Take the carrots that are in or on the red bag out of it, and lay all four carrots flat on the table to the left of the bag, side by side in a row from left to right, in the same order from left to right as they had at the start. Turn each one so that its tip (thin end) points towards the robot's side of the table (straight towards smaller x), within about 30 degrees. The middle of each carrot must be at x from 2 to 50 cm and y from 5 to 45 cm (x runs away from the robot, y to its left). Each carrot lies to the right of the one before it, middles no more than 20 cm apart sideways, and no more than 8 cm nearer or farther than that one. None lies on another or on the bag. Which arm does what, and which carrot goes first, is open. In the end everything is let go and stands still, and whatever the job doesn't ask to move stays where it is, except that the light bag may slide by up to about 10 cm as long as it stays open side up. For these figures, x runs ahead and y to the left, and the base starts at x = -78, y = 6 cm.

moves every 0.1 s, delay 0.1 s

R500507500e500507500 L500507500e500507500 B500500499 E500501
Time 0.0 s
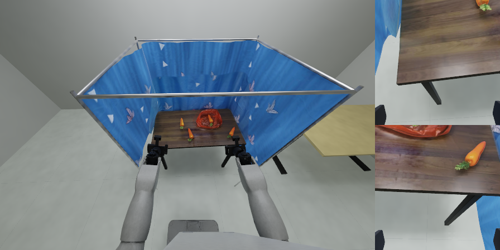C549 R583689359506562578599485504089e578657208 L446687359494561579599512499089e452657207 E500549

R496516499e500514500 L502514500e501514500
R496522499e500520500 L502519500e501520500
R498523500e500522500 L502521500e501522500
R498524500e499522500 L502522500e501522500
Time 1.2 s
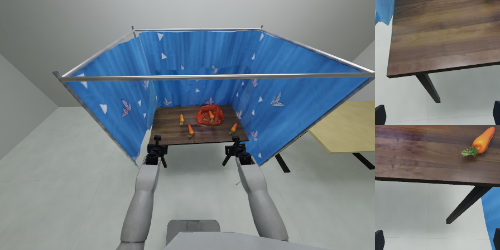C549 R584690361506562578599485504089e579657209 L447688360494561579599512498089e453657208 E500549

R497523500e500523500 L501521500e500523500
R497523500e500522500 L501522500e500522500
R497523500e499522500 L501522500e501522500
R498523500e499522500 L501522500e501522500
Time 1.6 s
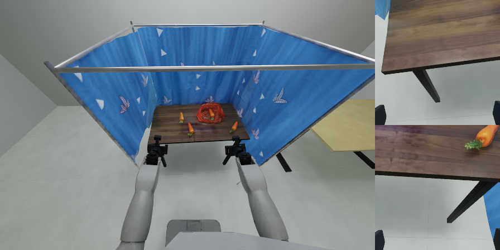C549 R584689359506562578599485503089e577657208 L447687360495561579599512497089e451657208 E500549

R497523500e500522500 L501522500e501522500
R497523500e500522500 L501522500e500522500
R498523500e500522500 L501522500e500522500
R497517500e500516500 L501516500e500516500
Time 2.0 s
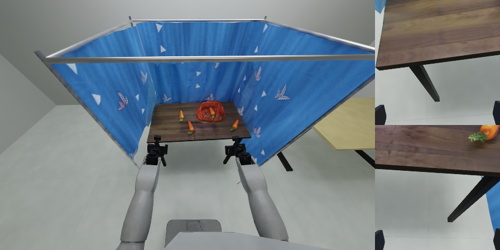C548 R586688361506562578599485504089e580655210 L449686361494561579599512498089e454655209 E500549

R497511500e499510500 L501510500e501510500
R498506500e499506500 L501505500e501506500
R497505500e500506500 L501503500e500506500
R497506500e500506500 L501504500e500506500
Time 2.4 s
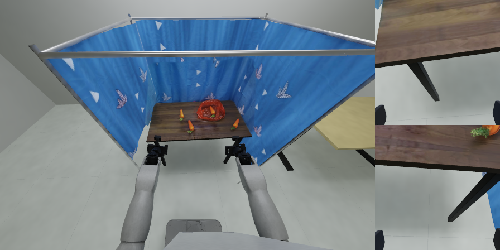C549 R582690357506562578599485504089e576657206 L445688358494561579599512498089e449657206 E500549

R497506500e500506500 L501505500e500506500
R497505500e500505500 L500504500e500505500
R497505500e500505500 L500504500e500505500
R498505500e500506500 L501504500e501506500
R498505500e500507500 L501504500e501507500
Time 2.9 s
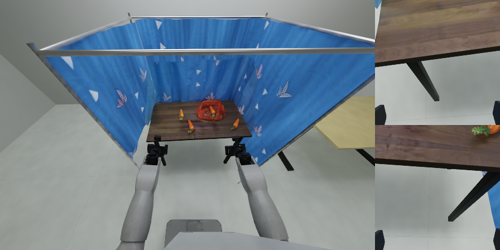C549 R584687360505562578599485505089e580654209 L447686360494561579599512499089e453654208 E500549

R497506500e500507500 L501504500e500507500
R497506499e499505500 L501504500e500505500
R498505500e499505500 L501504500e500505500
R498505500e500506500 L501504499e500506500
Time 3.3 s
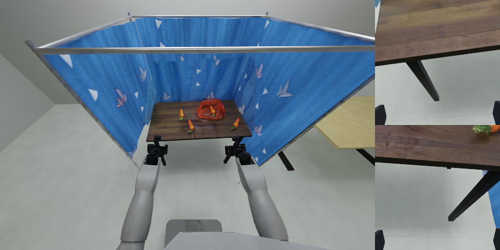C549 R584687360505562578599485505089e580654209 L447685360494561579599512499089e453654208 E500549

R497505500e500507500 L501504499e501507500
R497506500e500507500 L501505500e501507500
R497505500e500505500 L502504500e500505500
R497504500e500504500 L501503499e500504500
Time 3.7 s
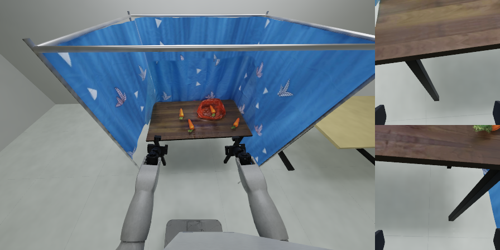C548 R584690364505562578599486505089e580657213 L447688363494561579599512499089e453657211 E500549

R497503500e500504500 Le500504500
R497503500e500504500 L501502499e500504500
R498503500e500504500 L501502500e500504500
R498502500e499504500 L501502499e501504500
R498502500
R498502500
R499502500
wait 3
L505501498500501500500 B505499505
L510501496500502500500 B510499510
L513502494500503500500 B515499515
L513502492 B518498517
L511502492500502500500 B519498518
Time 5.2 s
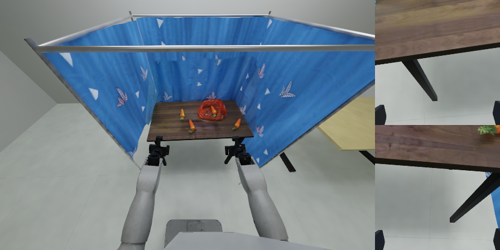C548 R583691366504562578599486506089e580657214 L450688362495561579599512497089e454657210 E500549

L512501492500503500500 B520497518
L513501493500503501500 B520497518
L513502492500503501500 B520497517
L512502492500503500500 B520497517
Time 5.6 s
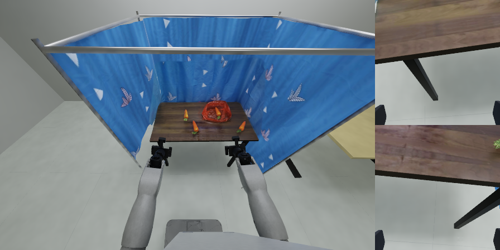C549 R580686364505562578599486505089e577653212 L453684357499561579599512493089e451653205 E500549

L511502492500503500500 B520497518
L511501492 B519497518
L511501492500503500500 B519497518
L512501492500503500500 B519497518
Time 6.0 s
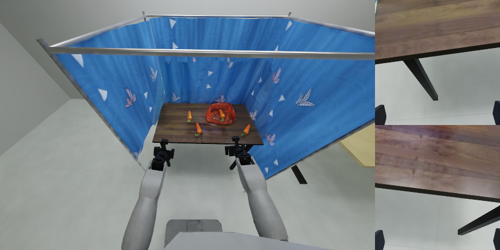C549 R586689361504562578599486506089e584656210 L464688351501561579599511490089e458656199 E500549

L512501492500503501500 B519497517
L511501491500503501500 B520497517
L511502491 B520497517
L510502491500503500500 B520497518
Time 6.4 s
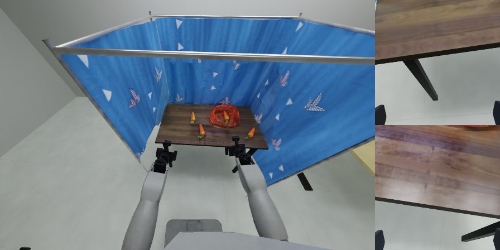C549 R587686360505562578599486505089e582652209 L469684349505561579598512485089e456652198 E500549

L512502491500503500500 B520497518
L512501491500503500500 B519497518
L511501491500503500500 B519498518
L510501491 B519498517
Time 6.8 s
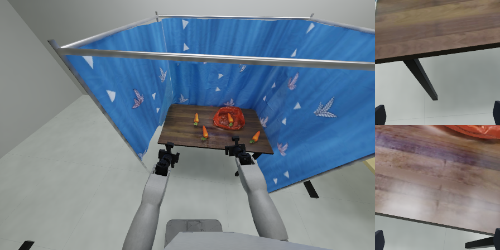C549 R584688362504562578599486506089e582655211 L472686346507561579598511483089e456654195 E500549

L510502491500503501500 B519498517
L511502491500503501500 B520498518
L511501491500503500500 B520499518
L510501490500503500500 B520499518
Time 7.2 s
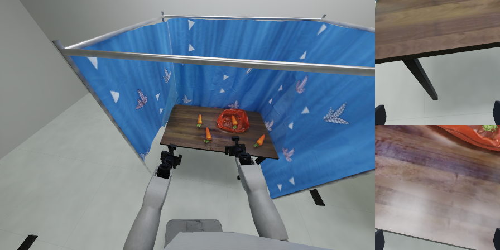C549 R584686365505562578599486505089e581653214 L476685347510562578597512478089e454652197 E500549

L511501490 B520499518
L510502490500503501500 B520499517
L511502490500503500500 B520499517
L510501490501503500500 B520499517
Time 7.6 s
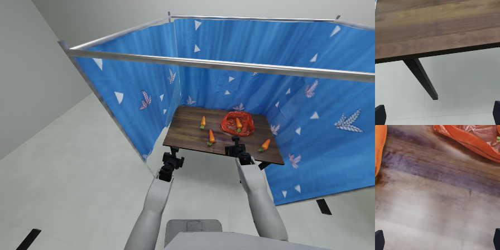C549 R584684361504562578599486506089e581651210 L480682339513562578596511475089e454649189 E500549

L509501490501503500500 B520499518
L510502489 B520499518
L510502490500503501500 B520499518
L511501490500503501500 B520499518
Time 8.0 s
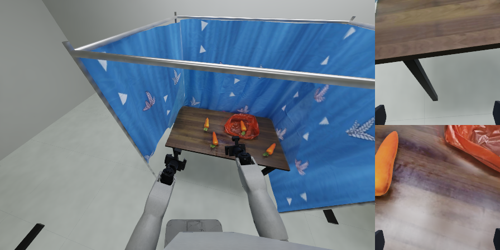C548 R581685368504562578599486506089e579651217 L482683342515561578595512472089e451649193 E500549

L510501490500503500500 B520499517
L509501489 B520499517
L510502489500503500500 B520499518
L510502489500503501500 B520499518
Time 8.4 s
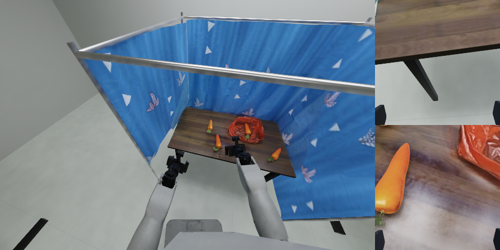C549 R584688362505562578599486506089e580654210 L488686332519561577594511468089e452651185 E500549

L509501489500503501500 B520499518
L509501489500503500500 B520499518
L509501489 B520499518
L509502489500503500500 B520499517
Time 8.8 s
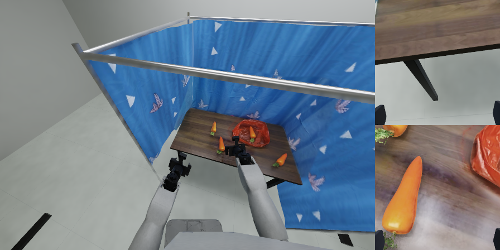C549 R581687365505562578599486505089e578653214 L490685332522561576593511464089e448650186 E500549

L510502489500503500500 B520499517
L509501489500503501500 B520499517
L508501489500503501500 B520499518
L509501488500503500500 B520499518
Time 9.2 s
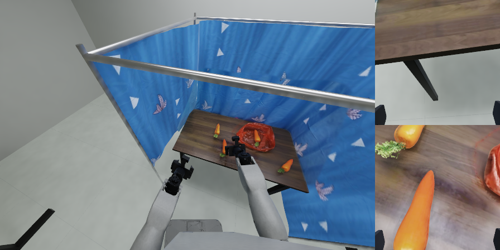C549 R580687359505562578599486505089e577653208 L493685322525561575591512460089e446649177 E500549

L508502488500503500500 B520499518
L509502488 B520499518
L509502488500503501500 B520499517
L509501488500503500500 B520499517
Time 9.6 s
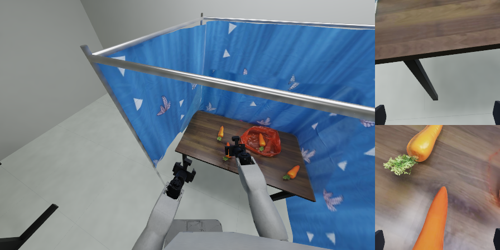C548 R578683366505562578599486505089e575649215 L495681324527562574590512457089e443644182 E500549

L507501488501503500500 B520499518
L508501488501503500500 B520499518
L508502487500503501500 B520499518
L508501487500503500500 B520499518
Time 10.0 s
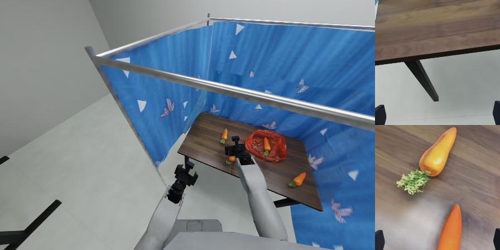C549 R584693366504562578599486506089e581659214 L504691319530561573588512454089e448653178 E500549

L508501488500503500500 B520499517
L508502488 B520499517
L508502487500503501500 B520498518
L508501487500503500500 B520498518
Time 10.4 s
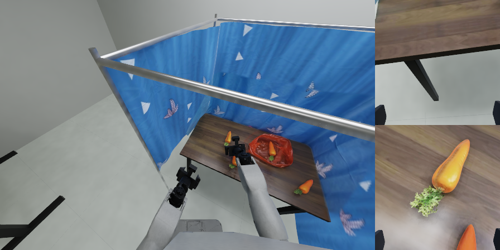C549 R585688363505562578599486505089e581655211 L509687312533561572586512450089e447647174 E500549

L507501488500503500500 B520498518
L507501488500503500500 B520499518
L508501487500503500500 B520499518
L507501487500503500500 B520499517
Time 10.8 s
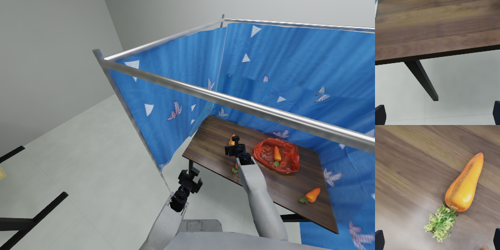C549 R583691365505562578599486506089e580657214 L510689309536561570584512447089e444649173 E500549

L507502486 B520499517
L507501487500503501500 B520498517
L505501491 B515499512
L500501497 B510499507
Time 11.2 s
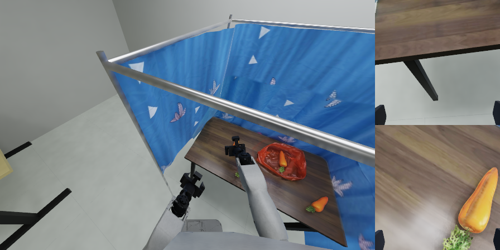C549 R581693364505562578599486505089e576660212 L510691305539561569582512444089e439650171 E500549

B505500503
hold
hold
hold
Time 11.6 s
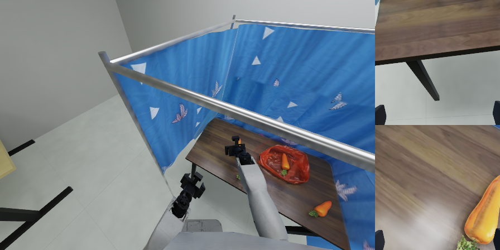C549 R586686360506562578599486504089e581653209 L516685301539561569581512443089e443643168 E500549

hold
hold
R503501501499503501470
R506500502498506501470
R512499504496512503484
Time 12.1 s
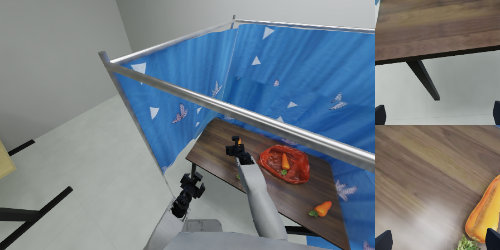C549 R588687360509564576599487499058e576653212 L515685301539561569581512443089e443643168 E500549

R516497507495517505500
R519498510494522507500
R517500512494524509500
R513502512494522510500
